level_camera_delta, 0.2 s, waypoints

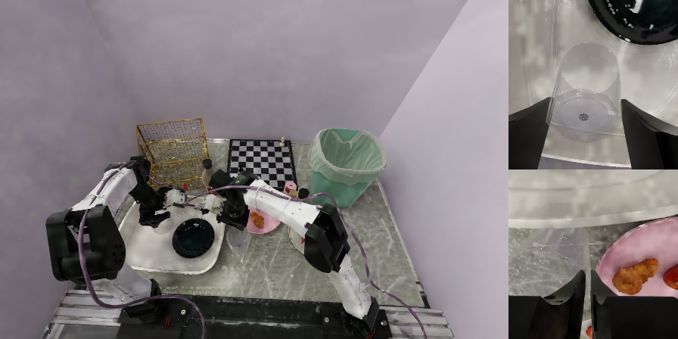R -32 726 332, -22 98 -2, 12 5 99, 5. L -327 724 372, 25 97 2, 13 -1 -99, 72. Camera 809, 2 77 63, 100 -3 0

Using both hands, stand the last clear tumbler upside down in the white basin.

R512459499499500499495 L500491500500500500513
